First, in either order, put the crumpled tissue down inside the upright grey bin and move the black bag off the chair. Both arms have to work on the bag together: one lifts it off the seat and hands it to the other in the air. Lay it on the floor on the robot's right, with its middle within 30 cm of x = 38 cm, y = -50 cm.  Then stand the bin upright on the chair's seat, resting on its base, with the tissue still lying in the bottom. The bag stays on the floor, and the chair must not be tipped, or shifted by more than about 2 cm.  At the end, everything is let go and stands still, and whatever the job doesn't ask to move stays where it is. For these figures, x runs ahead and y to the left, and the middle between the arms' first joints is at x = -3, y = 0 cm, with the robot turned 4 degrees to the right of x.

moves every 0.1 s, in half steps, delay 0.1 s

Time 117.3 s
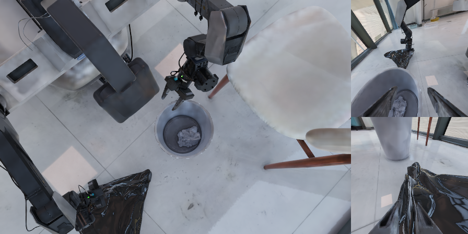C581 R429799224565570530543499410020 L488739302452565441436519574054

R492538512 L496532505
R497520510502500501539 L495530503
R498508506502500501539 L496528502
R500502503502500501530 L496526502498502499500
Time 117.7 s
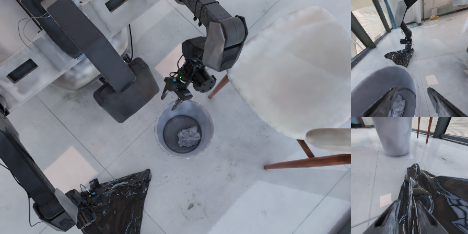C581 R428804225564570530543499410048 L487744303452565441436520574054

R502502501500500500510 L496522499
R482480493 L496518499
R463460484 L498514499
R456452478 L498512499
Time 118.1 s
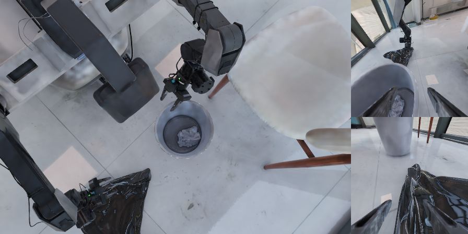C581 R426802226564570531543500410058 L486747303452565441437521575054

R464454469 L500508497
R473460479 L500506497
R476468485 L500504497
R479474487 L500504497
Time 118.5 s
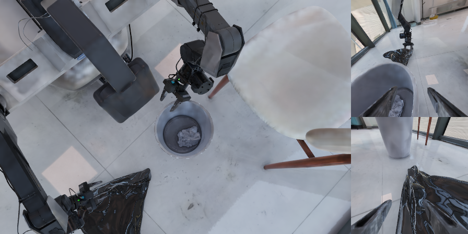C581 R419794222564571530543500410058 L486749303452565442437520575054

R484478488
R488482492
R490484494
R490484494 L500502497
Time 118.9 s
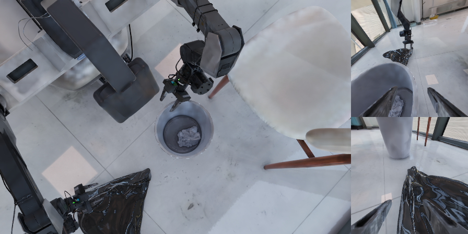C581 R416791221564571530543500410058 L486749302452565441437520575054

R490484494
R490484494
R492488493
R495494496
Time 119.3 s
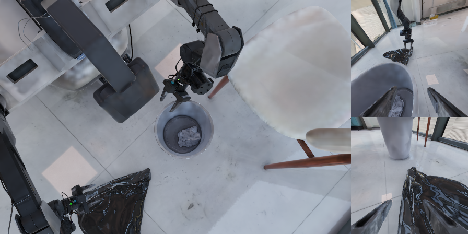C581 R414790220564571530543500410058 L486749302452565441437521575054

R498496499
hold
hold
hold
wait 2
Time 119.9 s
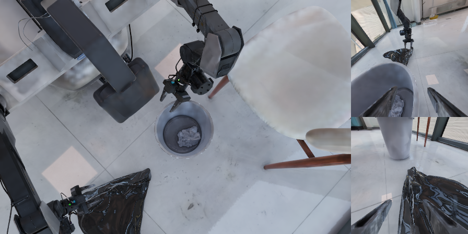C581 R414789219564570530543500410058 L486749302452565441437521575054

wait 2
L495524493
L490548487
L485558490
L484556494
L487542497
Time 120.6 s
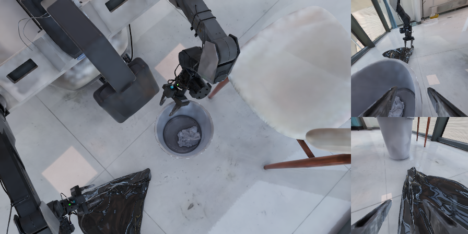C581 R414789219564570530543500410058 L484758299452565441437522574054

L489532498
L493518499502500501460
L496508502502500501460
L499502502502500501460
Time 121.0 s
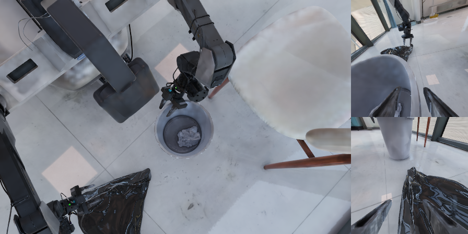C581 R414789219564570530543500410058 L483762299452565441437521575021

L500500500502500501479
L500500500500500500487
L500500500500500500487
L499500502502500501487
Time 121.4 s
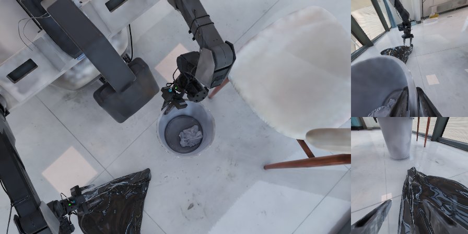C581 R414789219564570530543500410058 L483762299452565441437521575014

L498482499
L500464494
L503434487
L507408477494498498490
L512382465490496497490
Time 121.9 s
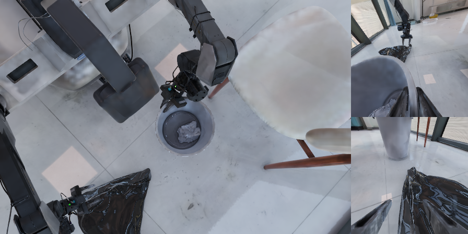C581 R414789219564570530543500410058 L482754300451567444436516575014

L511370462490496497490
L511364462490496497490
L514362462489494498490
L516360463489492498490
